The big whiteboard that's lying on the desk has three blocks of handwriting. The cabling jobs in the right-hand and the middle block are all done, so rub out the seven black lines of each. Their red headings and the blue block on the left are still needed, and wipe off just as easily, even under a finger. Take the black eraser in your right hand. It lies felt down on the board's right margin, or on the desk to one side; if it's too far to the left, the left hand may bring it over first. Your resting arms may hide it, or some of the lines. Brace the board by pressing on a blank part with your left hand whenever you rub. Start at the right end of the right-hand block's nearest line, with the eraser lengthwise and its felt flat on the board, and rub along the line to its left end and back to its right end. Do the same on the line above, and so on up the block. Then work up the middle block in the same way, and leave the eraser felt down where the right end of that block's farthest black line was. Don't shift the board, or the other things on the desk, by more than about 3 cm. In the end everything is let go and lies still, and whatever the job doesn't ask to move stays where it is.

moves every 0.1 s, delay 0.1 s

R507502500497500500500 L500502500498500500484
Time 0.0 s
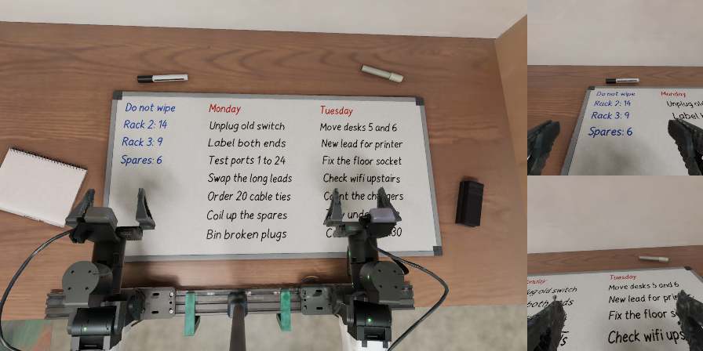C578 R566663275500510600600500500092 L439667273497516599600501503091

R514504500494501500500 L499504499496500500484
R530508499486501500500 L498510498490500500476
R540506499481499501500 L497512498487500500483
R550500500477497501500 L496510498483500500475
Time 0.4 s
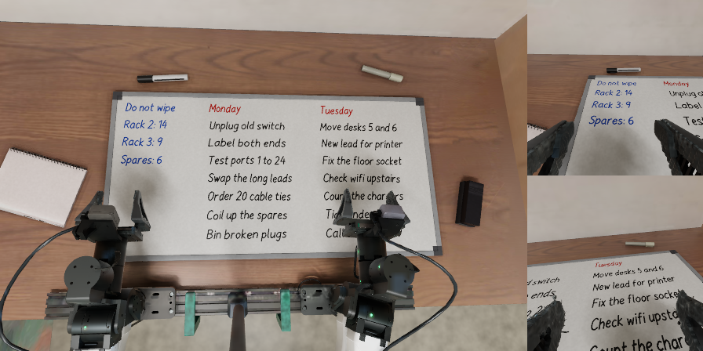C578 R577670274510524597599501489092 L438673272496526596600501504064

R552498502475492501500 L497506498482501500483
R558498505475490500500 L497507498480502500476
R565496507476491497500 L497509498480503500483
R573496507476493495500 L497509499480503500475
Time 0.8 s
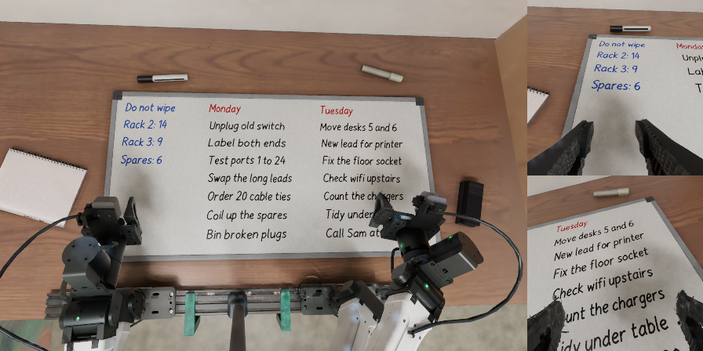C578 R600677272507564577598509483092 L436684269495556583600500505027

R579499506474495494500 L498508501480503500483
R586503503472498494500 L497509502479503500482
R590506500470500494500 L496510503479503500489
R593509498468502495500 L495510503479502500500
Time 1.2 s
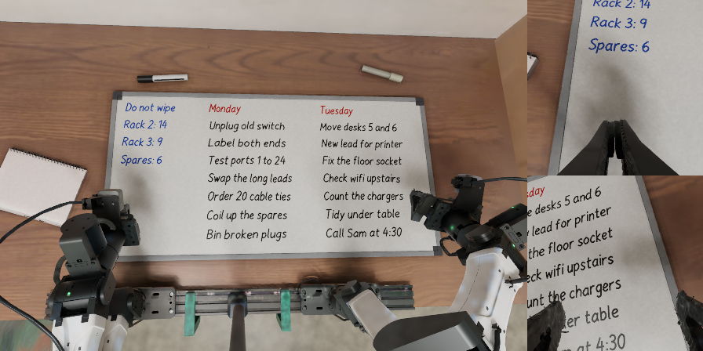C578 R624681274500586552598510483092 L435693266497579561600500504000

R594511496467503496500 L495511504480502500500
R588512495469503497500 L494508507483502501500
R582512494471503497500 L493506507486501501500
R563507494479502496500 L493501508491501501500
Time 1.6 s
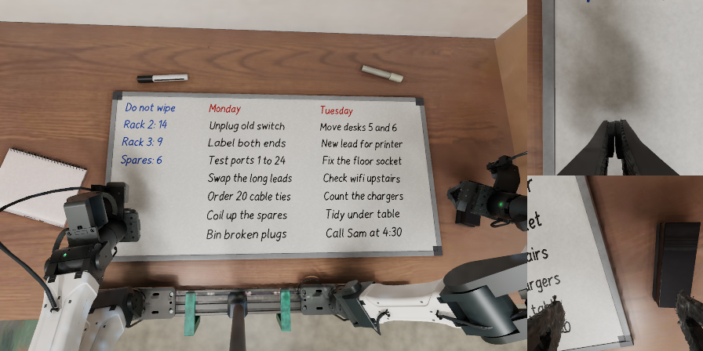C578 R646686274497597523597508479092 L435700264500592538600499502000

R548505495485502495500 L494497510496501502500
R529500495492501496500 L494493511
R520498498496501496500 L495491511
R512499498498501497500 L495490511503500502500
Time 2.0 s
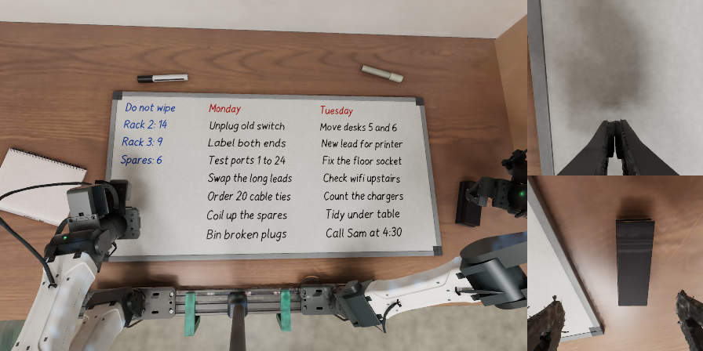C578 R659687273498600507597503477092 L434702263501595530600498502000

R510500499 L495490511503500502500
R509501499 L495491510503500502500
R508501499 L495491511503500502500
R507501499 L496493508
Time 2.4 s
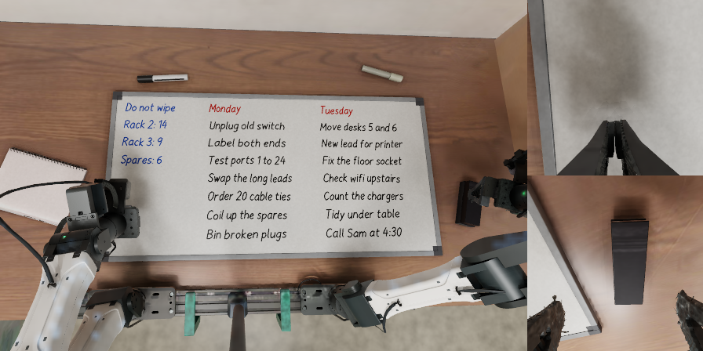C578 R659687273499600506597502477092 L434701264501595531600499502000

R504500500 L497496505
R502500500 L498498502
L499499502
L500499501
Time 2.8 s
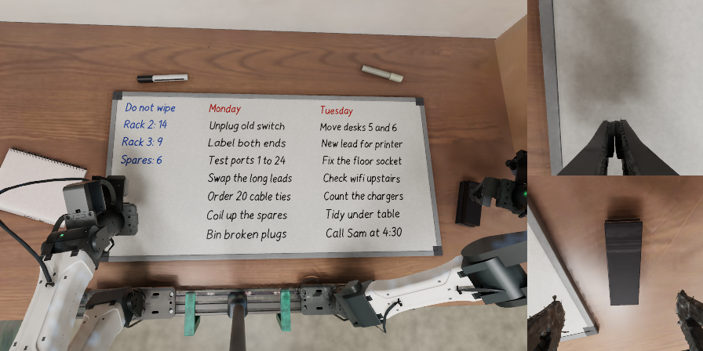C578 R661687273500600506597501476092 L433700266499595532600500502000

hold
R502510500 L500506503
R504521499 L500513506
R504534497 L501517505
R499546494498500503500 L502520500
R495545494498500504500 L503519495497500499500
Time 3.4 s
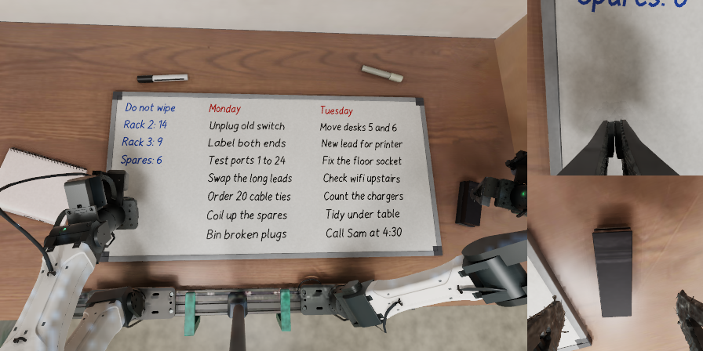C578 R664694274504600508597498475092 L432702271499594535600501502000

R492540495498499504500 L504519491496500499500
R492525496498499504500 L504516489496500499500
R492516496498499503500 L504514489496500499500
R493511497 L504512489497500499500
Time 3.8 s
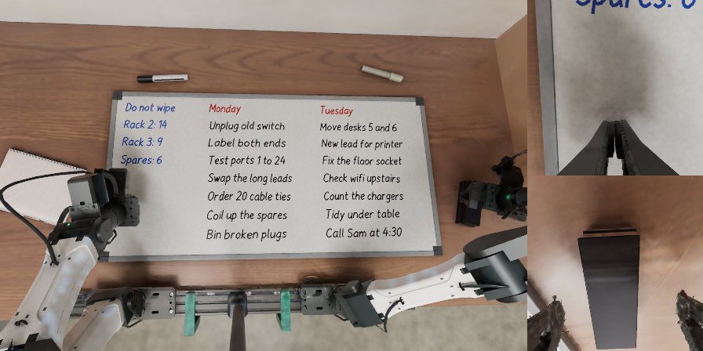C578 R664702273502600507597500475092 L432704271499594535600501502000

R493509497 L504511489497500499500
R493509497 L504510489496500499500
R492508497 L504510489496500499500
R492508497 L503508491497500499500
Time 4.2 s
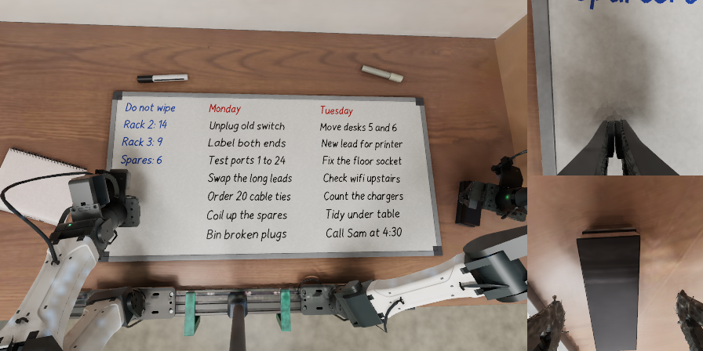C578 R664702273502600507597500475092 L432706270499594534600501502000

R493508497 L502505494
R494506498 L501502498
R497503499
R498501499
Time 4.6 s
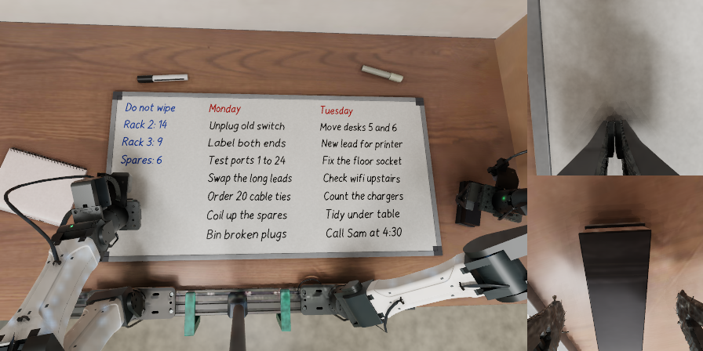C578 R662704272500600506597502476092 L432707269499595532600500502000

hold
hold
R499498501500501500477
R499497501500502500477
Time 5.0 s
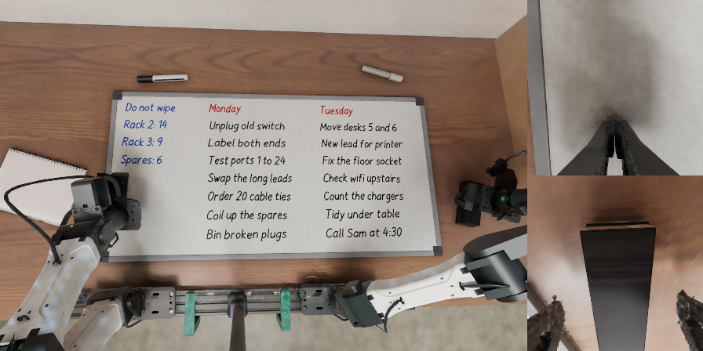C578 R662705272500600505597502476086 L432707269499595532600500502000

R499497500500502500460
R500497500500501500460
R500497500500502500460
R500497500500502500460
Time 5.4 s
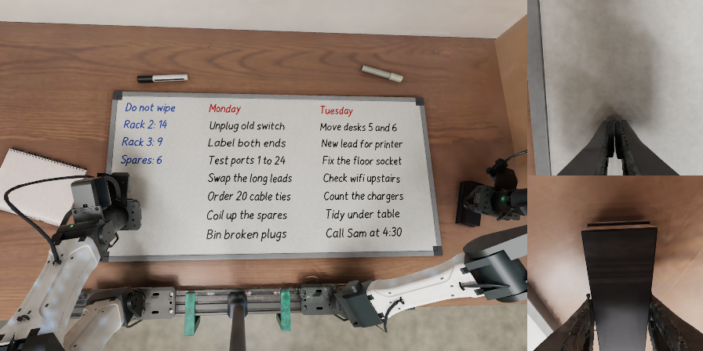C578 R662704272500600505597502476039 L432707269499595532600500502000

R500498500500501500462
R500497500501501500462
R500498500501501500462
R500489501 L500501499
R500480501 L501503497
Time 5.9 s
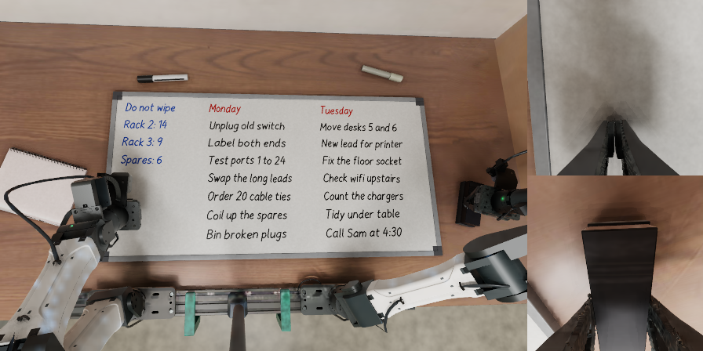C578 R662704272500600505597502475039 L432707269499595532600500502000

R490472497501509499490 L501504496499500500500
R483466495502517496490 L501504496498500500500
R460468486502534495490 L501504496
R443474481502548494490 L501506494497500500500
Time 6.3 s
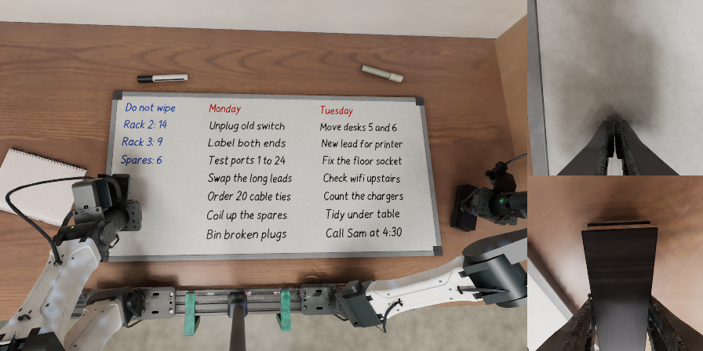C578 R656701268497600503593504464039 L433708268499595532600500502000

R429483478501557496490 L501508493497500500500
R426488477501563498490 L501510491496500499500
R428494475501566498490 L502512489495500499500
R430498475501567497490 L502513487494500499500
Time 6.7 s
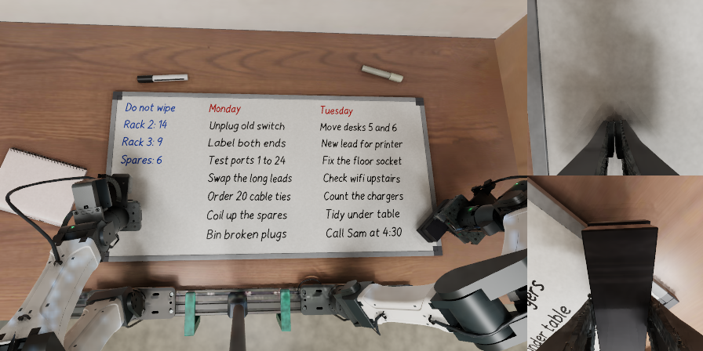C578 R628697258501600501556501417039 L432708268499595532600500502000

R444504480501558496490 L502514486494500500500
R459509486501548496490 L502516485494500500500
R481510493501532496490 L502515485494500499500
R493509497500519497490 L502515484493500499500
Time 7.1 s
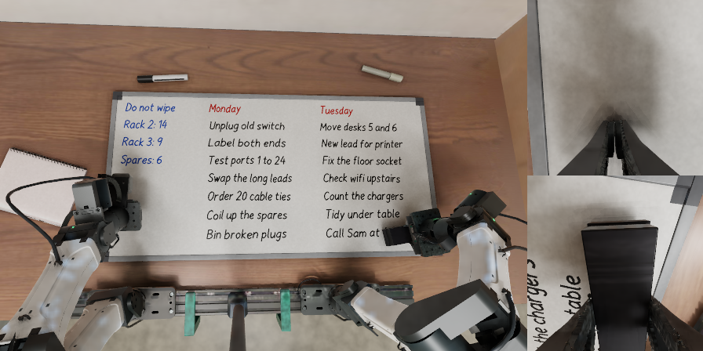C578 R612699252502600499514499401039 L432708268499595533600500502000

R500500500500500500490 L500500500500500500500
R500500500500500500490 L500500500
L500500499
R502500502 L500500498
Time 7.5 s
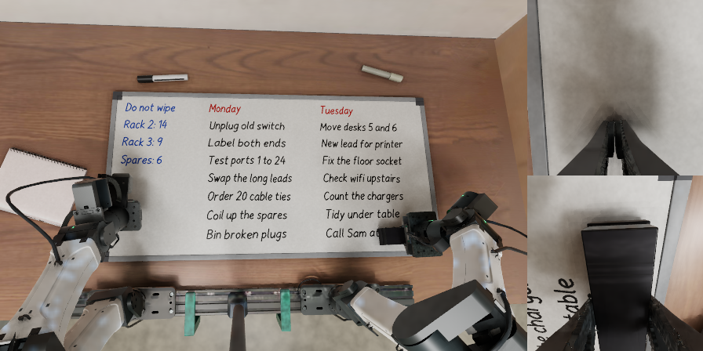C578 R610701251503600499505499400039 L432708268499595533600500502000

hold
R502501504501501498490 L501503494497500500500
R502502508501503497490 L501507489495500500500
R501504507500502497490 L501511485494500500500
R499506503 L502514481492500499500
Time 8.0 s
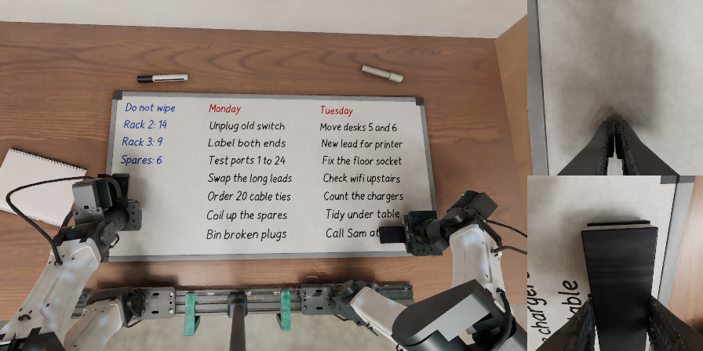C578 R611701253504600500503500400039 L432708268499595533600500502000

R499506500 L502514481492500499500
R500504499 L502514481492500499500
R500503500 L502514481492500499500
R500503501 L502514481492500499500
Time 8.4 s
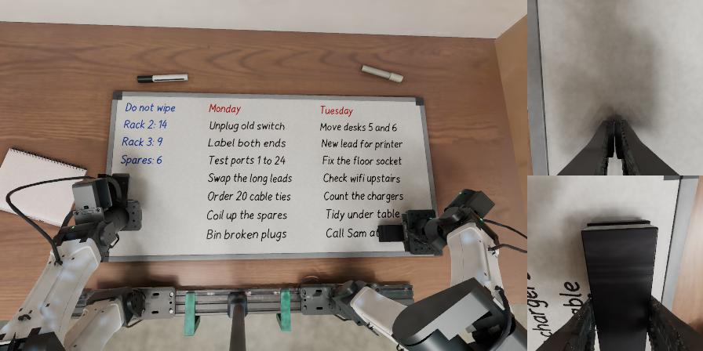C578 R611702253505600500502500400039 L432708268499595533600500502000

R500503500 L502514481492500500500
R501503500 L502513481492500500500
R500502500 L502514481492500500500
L502514482492500499500
L502514481492500499500
L502513481492500499500
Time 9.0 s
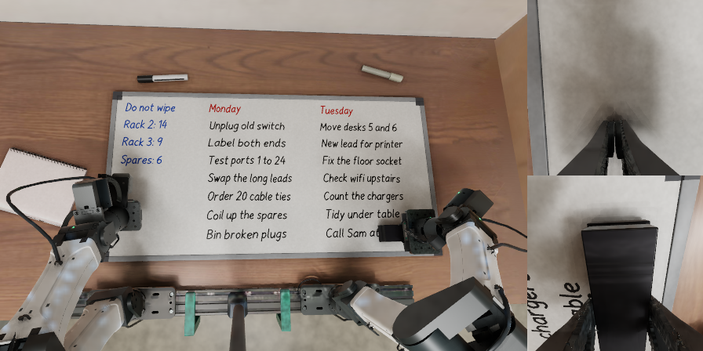C578 R611702253505600499502499400039 L432708268499595533600501502000

L502513482493500499500
R493503499 L502513482493500499500
R487503499499500501490 L502514481492500499500
R477502498 L502514481492500499500
R468501498500501503490 L502514481492500499500
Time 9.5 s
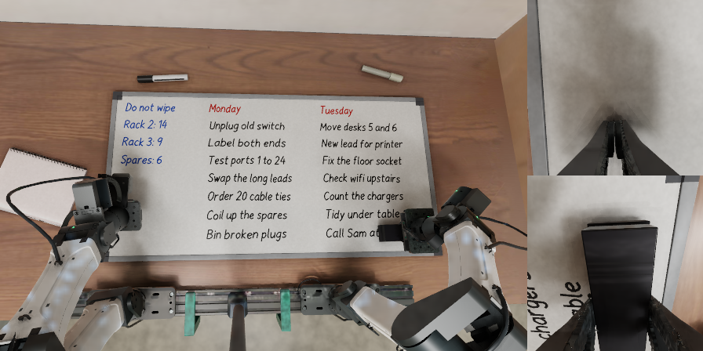C578 R609702253508600498504498400039 L432708268499595533600501502000

R458501497500501504490 L502514481492500499500
R455499498501502503490 L502514481492500499500
R454501497501503503490 L502514481492500499500
R454499497501504503490 L502513481492500499500
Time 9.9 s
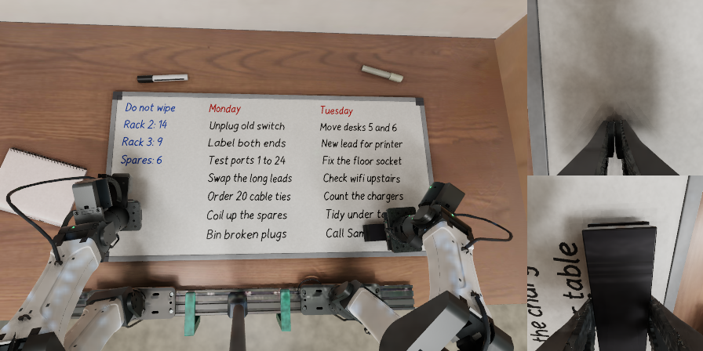C578 R599702253508600498506498400039 L432708268499595533600501502000

R453497496501505503490 L502513482492500499500
R454496496501505503490 L502513482493500499500
R456496498502506503490 L501513483493500499500
R456497500503507503490 L502514482492500499500
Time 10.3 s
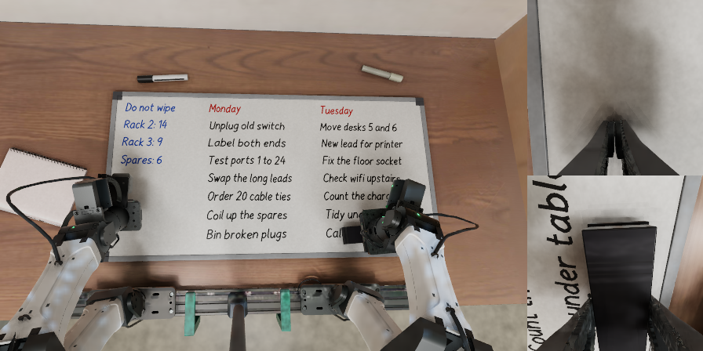C578 R584702252508600496509496400039 L432708268499595533600501502000

R458499500503507503490 L502514481492500499500
R457500499503508503490 L502513482493500499500
R455502498502508503490 L502513482493500499500
R457503497501508503490 L502514481492500499500
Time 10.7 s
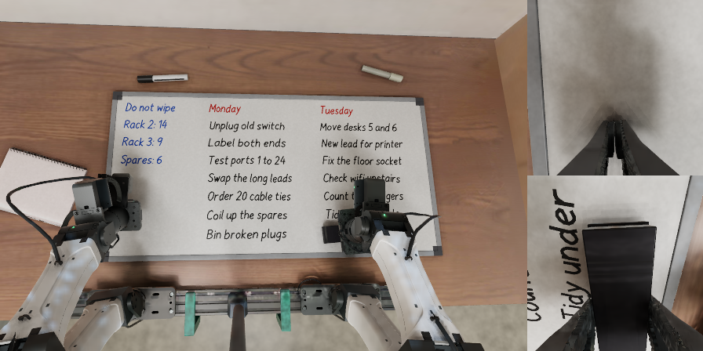C578 R569702253510600499510498401039 L432708268499595533600501502000

R486502496500509504490 L502514481492500499500
R515501494499508504490 L502514481492500499500
R529500495498505504490 L502514481492500499500
R537499495498500503490 L502514481492500499500
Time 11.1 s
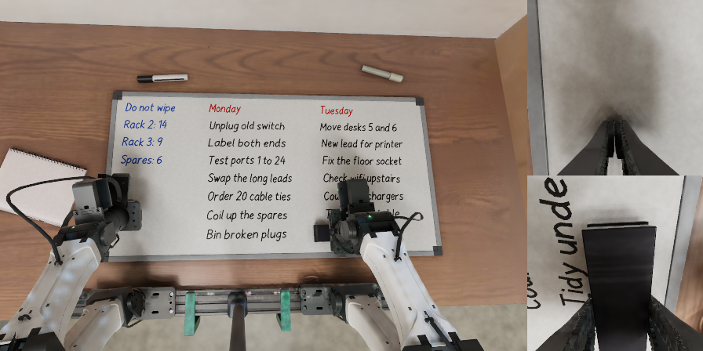C578 R568702253509600499502499400039 L432708268499595533600501502000

R540501496499497503490 L502513481492500499500
R539503498499495502490 L502513481492500499500
R540502498499494501490 L502513482493500499500
R552499500500495502490 L502513483493500499500
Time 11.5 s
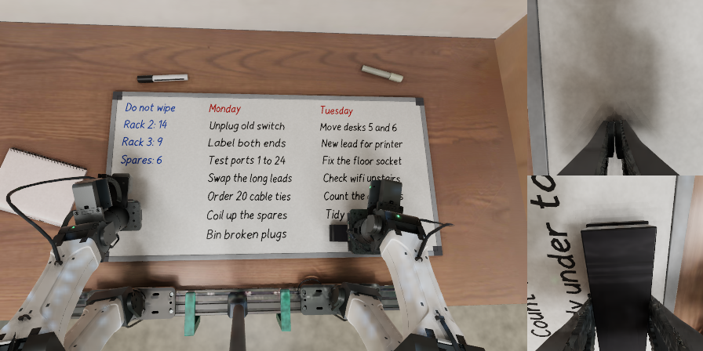C578 R578702252507600498498499400039 L432708268499595533600501502000

R556499499500493501490 L502514481492500499500
R546496500499490500490 L502514481492500499500
R563497498500492501490 L502514481492500499500
R565492501501490500490 L502514481492500499500
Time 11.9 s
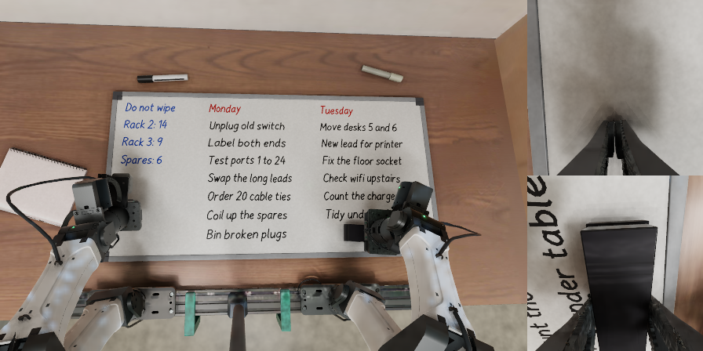C578 R594702252504600497493497400039 L432708268499595533600501502000

R550494505500488499490 L502514481492500499500
R548492510500491499490 L502513482492500499500
R537493510501494499490 L502513482492500499500
R523492522502496498490 L502513482493500499500
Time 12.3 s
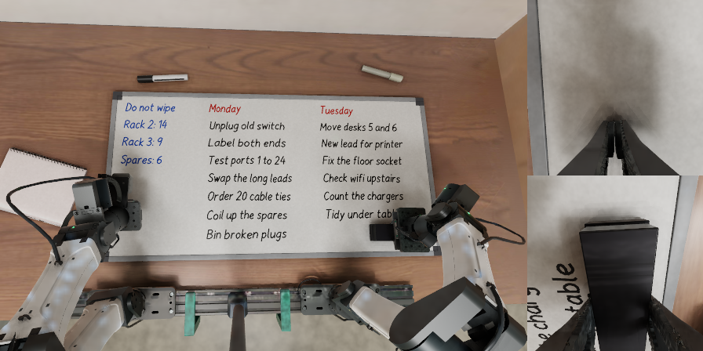C578 R607702254502600496500496400039 L432708268499595533600501502000

R512494535502497498490 L502513483493500499500
R509494535503499498490 L502513482493500499500
R492493529503500498490 L502514481492500499500
R477493522503502499490 L502514481492500499500
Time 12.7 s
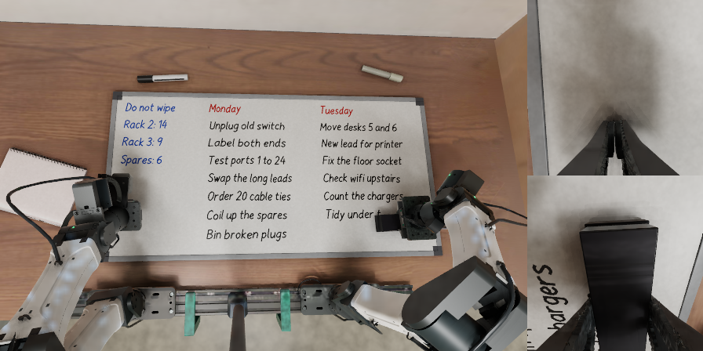C578 R608702261504600495505495400039 L432708268499595533600501502000

R478493517503502499490 L502514481492500499500
R473495509503504500490 L502514481492500499500
R467496502503505500490 L502514481492500499500
R462498501503504500490 L502513481492500499500
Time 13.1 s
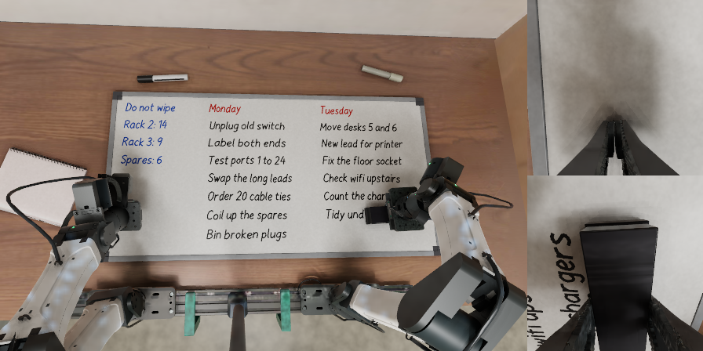C578 R599702265505600495506495400039 L432708268499595533600501502000

R461499500503504500490 L502513481492500499500
R459500499503504500490 L502513482493500499500
R460501498502504501490 L502513482493500499500
R459500498501505502490 L502514482492500499500
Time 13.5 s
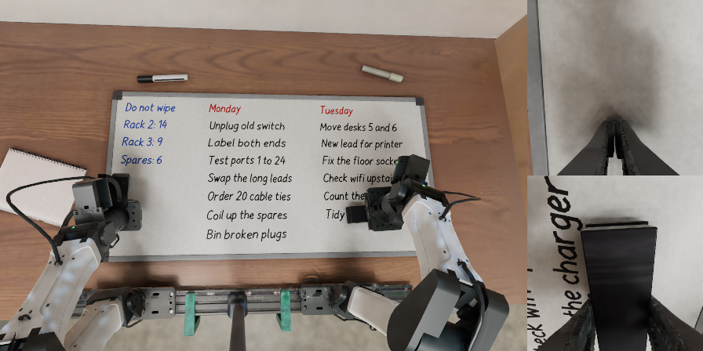C578 R586702265508600497507497400039 L432708268499595533600501502000

R457502497501505502490 L502514481492500499500
R457503496500505503490 L502514481492500499500
R456505495500506503490 L502513482493500499500
R454502495500506504490 L502513482492500499500
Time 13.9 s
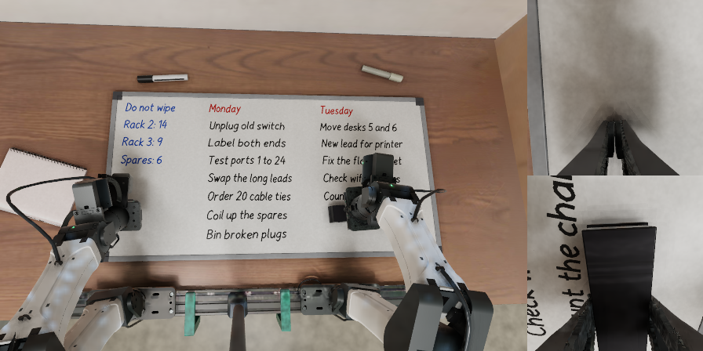C578 R576702266511599498508497400039 L432708268499595533600501502000

R451499494500505505490 L502514481492500499500
R472498493499507507490 L502514481492500499500
R510499495500509506490 L502513482493500499500
R525499496500506506490 L502513482492500499500
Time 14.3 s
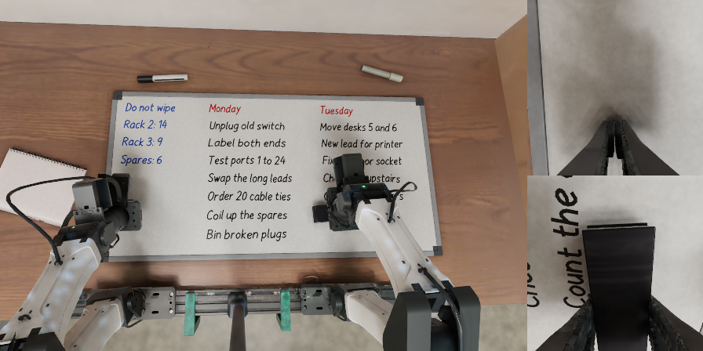C578 R567702266511599499507498400039 L432708268499595533600501502000

R534498496499502505490 L502514481492500499500
R538497496499498504490 L502513482493500499500
R537496498500497503490 L502513482493500499500
R537498501500495502490 L502514481492500499500
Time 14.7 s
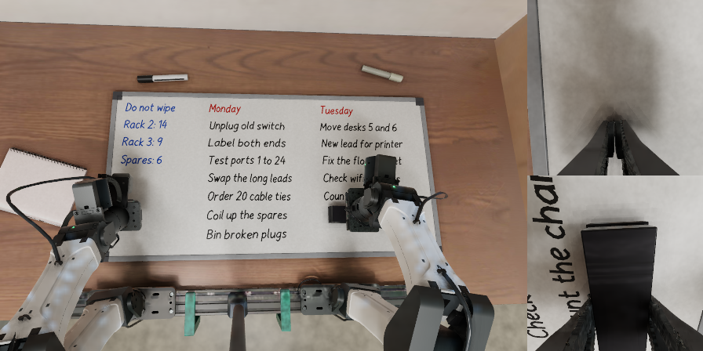C578 R578702264507600497499497400039 L432708268499595533600501502000

R541497503501495502490 L502514481492500499500
R541498504501496501490 L502514481492500499500
R543496503501496500490 L502514481492500499500
R545495503500496500490 L502514481492500499500
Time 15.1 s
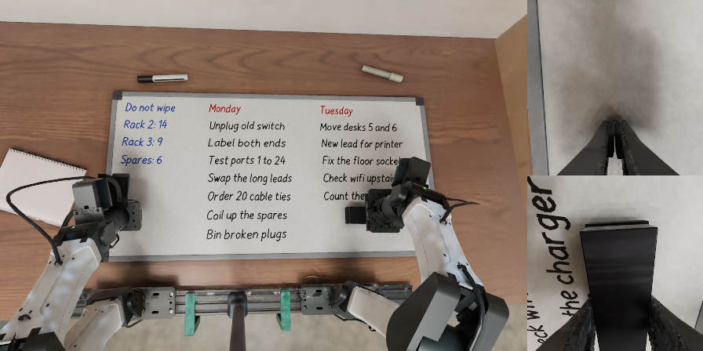C578 R591702264505600497499497400039 L432708268499595533600501502000

R545493503500496500490 L502514481492500499500
R546491508501496499490 L502513481492500499500
R547493511501496499490 L502513481492500499500
R536495511502496499490 L502513482493500499500
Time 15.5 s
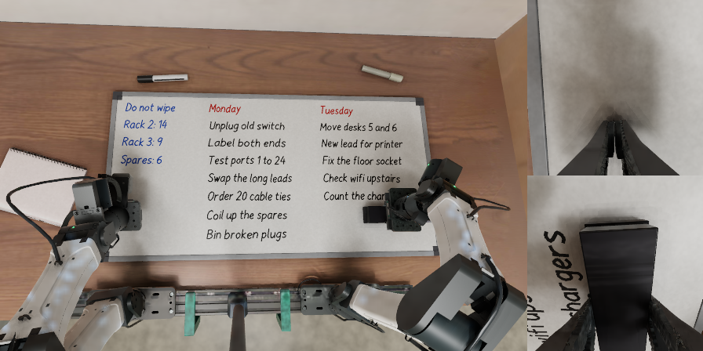C578 R604702265503600496500496400039 L432708268499595533600501502000

R526497522502496499490 L502513482493500499500
R519499534502497499490 L502514481492500499500
R516500534 L502514481492500499500
R495502526 L502514481492500499500
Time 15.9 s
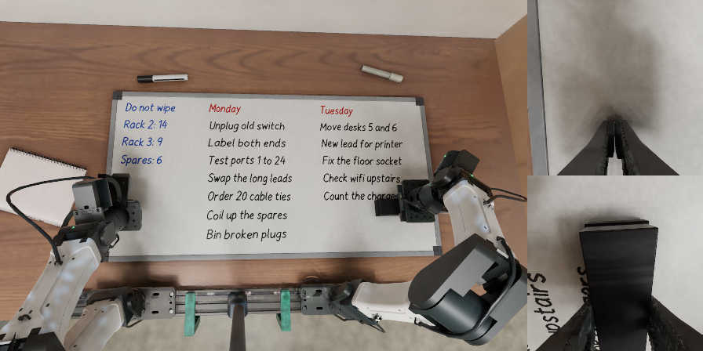C578 R611702272504600496503496400039 L432708268499595533600501502000

R476502520 L502514481492500499500
R473499516 L502513482492500499500
R464499509502503502490 L502513482492500499500
R460500501501504503490 L502513482493500499500
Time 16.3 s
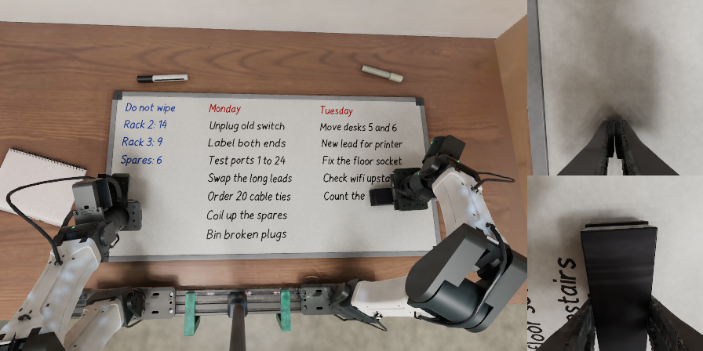C578 R605702277507600497506496400039 L432708268499595533600501502000

R454499499501503503490 L501513483493500499500
R452497498501503503490 L502513482493500499500
R452493498501504503490 L502514481492500499500
R442490499502504503490 L502514481492500499500
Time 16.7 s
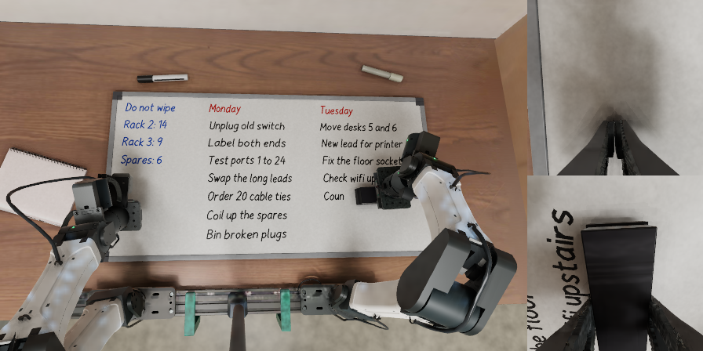C578 R595702278509599496506496400039 L432708268499595533600501502000

R436491499502504503490 L502514481492500499500
R451492500503507503490 L502514481492500499500
R457496499503507503490 L502514481492500499500
R456496499503506503490 L502513481492500499500
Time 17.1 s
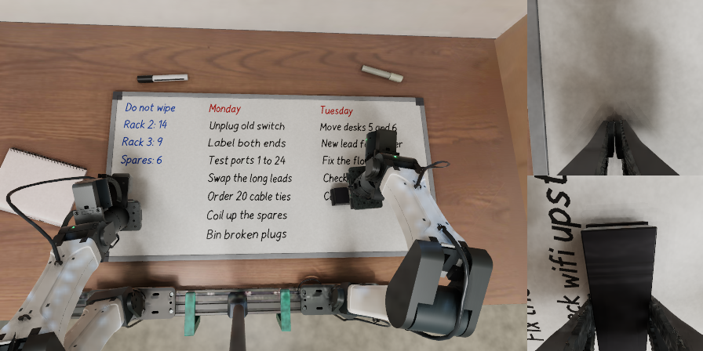C578 R577702277509599495508495400039 L432708268499595533600501502000

R455497499503506503490 L502513481492500499500
R455498499502505503490 L502513482493500499500
R484500498502505503490 L502513482493500499500
R514501498501505504490 L502514482492500499500
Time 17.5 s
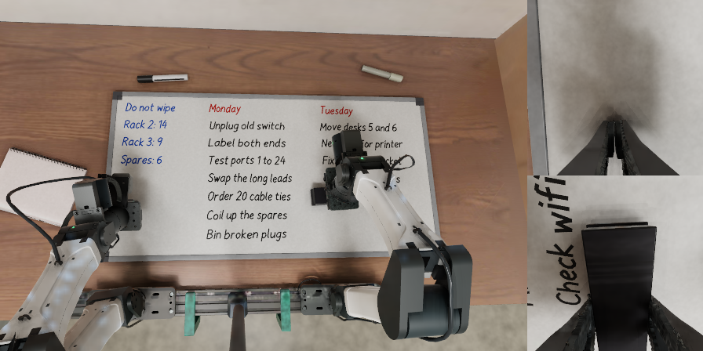C578 R563702277510599497507496400039 L432708268499595533600501502000

R533501498501504504490 L502514481492500499500
R543499496500502503490 L502514481492500499500
R546499495 L502513482493500499500
R557497495 L502513482492500499500
